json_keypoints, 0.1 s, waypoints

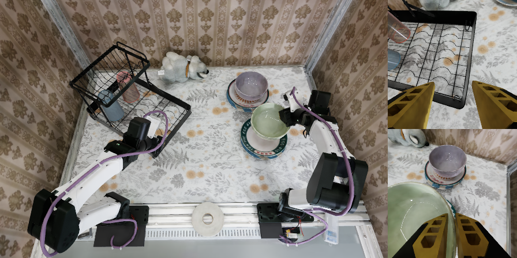R 368 -341 145, 68 22 -70, 35 -94 4, 10. L 278 192 121, 63 -16 -76, -36 -93 -10, 62. Camera -162 8 948, 50 2 -87, -1 -100 -3
{"right": {"points": [286.1, -367.8, 228.6, 362.5, -327.3, 144.1, 373.0, -355.5, 145.4]}, "left": {"points": [202.6, 211.7, 212.3, 263.9, 153.7, 117.5, 293.1, 230.2, 125.4]}}

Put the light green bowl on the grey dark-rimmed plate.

{"right": {"points": [285.2, -367.2, 227.0, 362.4, -330.2, 142.4, 369.4, -348.9, 142.9]}, "left": {"points": [222.7, 202.4, 212.4, 312.4, 159.7, 131.2, 321.4, 249.2, 145.1]}}
